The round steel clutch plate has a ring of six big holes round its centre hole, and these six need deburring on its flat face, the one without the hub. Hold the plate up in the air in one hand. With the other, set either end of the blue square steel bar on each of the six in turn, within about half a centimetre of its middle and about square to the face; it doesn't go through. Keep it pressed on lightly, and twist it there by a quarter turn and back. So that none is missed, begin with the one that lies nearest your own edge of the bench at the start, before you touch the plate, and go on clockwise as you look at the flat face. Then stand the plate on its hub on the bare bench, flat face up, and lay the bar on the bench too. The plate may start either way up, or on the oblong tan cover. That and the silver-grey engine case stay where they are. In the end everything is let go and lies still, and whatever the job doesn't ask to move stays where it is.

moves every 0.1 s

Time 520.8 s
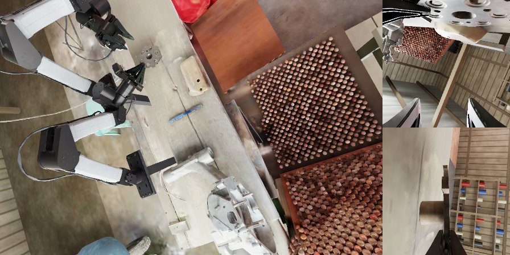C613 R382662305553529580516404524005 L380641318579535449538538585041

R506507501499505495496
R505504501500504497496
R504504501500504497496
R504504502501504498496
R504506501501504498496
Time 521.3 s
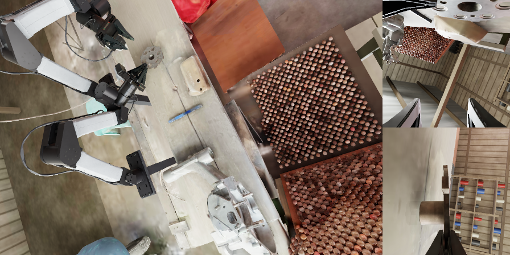C613 R382665306554528580514404525005 L380641318579535449538538584041

R503508501500504498496
R503506500501504498496
R504503500500504499496
R504503500500504499496
R504503499499504499496
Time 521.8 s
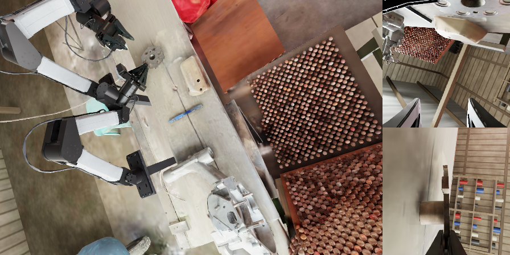C613 R382666306554527580514404523005 L380641318579535449538538584041

R503503499499504499496
R504503499499504499496
R503503499499503499496
R502503499
R501503499
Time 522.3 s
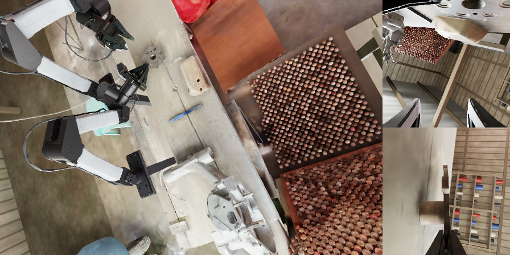C613 R383666306556526578513404523005 L380641318579535449538538584041

R501502499
R500502499
R500502499
R500502499
R500502499
R500502499
R500502499
R500502499
R500502499
R500502499499500500540
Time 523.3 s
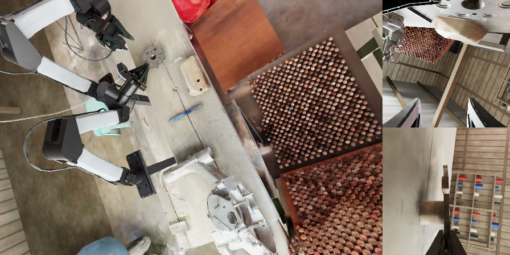C613 R383666306557526578513404523011 L380641318579535449538538584041

R500502499499500500540
R500502499499500500535
R500502500499500500509
R500502500499500500505
hold
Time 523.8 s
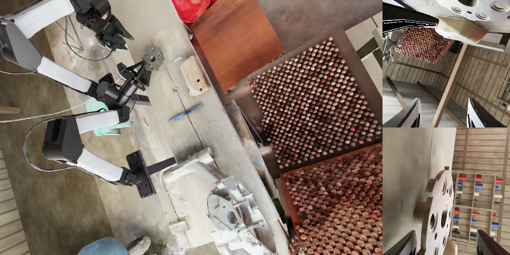C613 R383666306557526578513403523052 L380641318579535449538538585041

R500502499
R500502499
R495502493
R489502486
R485499480
R485493477
R489474481
R492461484503501501500
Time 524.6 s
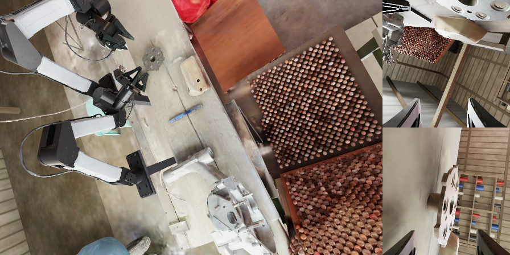C613 R378664300556527578512404524052 L380641318579535449538538585041

R493453484
R493453482
R496474484497501500500
R499495487495501499500
R502512490493501499500
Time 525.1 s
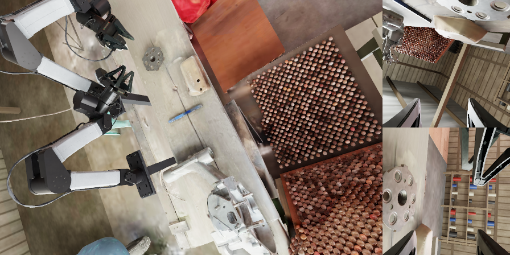C613 R375647297556523579514403518052 L380641318579535449538538585041

R502514492493501499500
R501511493495500499500
R501509494496500500500
R500506495
R500503497
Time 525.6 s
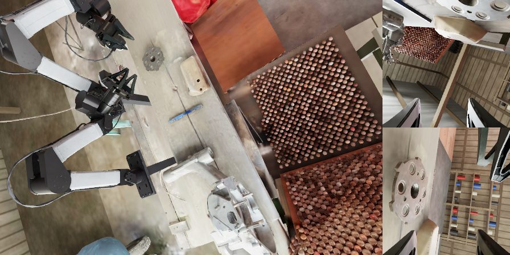C613 R376650296557527578513404524052 L380641318579535449538538585041

hold
R500498500
R499497501
R499497501
R499497501
R499497501
R500497501
R499497501
R499498501
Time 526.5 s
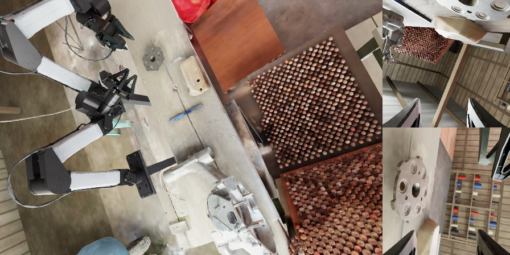C613 R376650295557527578513404524052 L380641318579535449538538585041

hold
hold
hold
hold
hold
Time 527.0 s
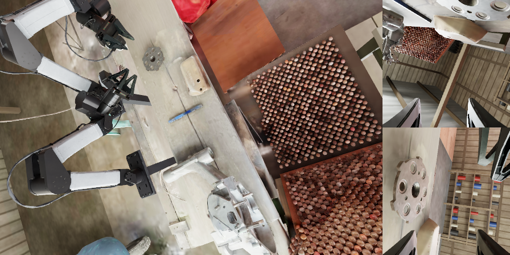C613 R376650295557527578513404524052 L380641318579535449538538585041

hold
hold
hold
hold
hold
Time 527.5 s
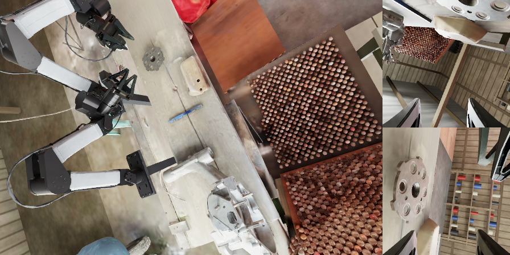C613 R376650295557527578513404524052 L380641318579535449538538585041

hold
hold
hold
hold
hold
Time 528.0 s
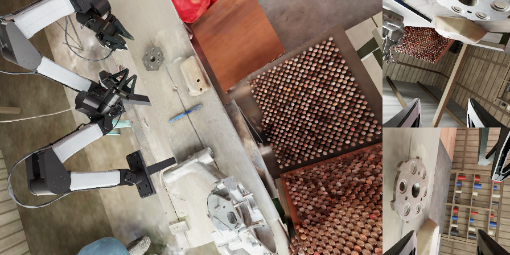C613 R376650295557527578513404524052 L380641318579535449538538584041

done
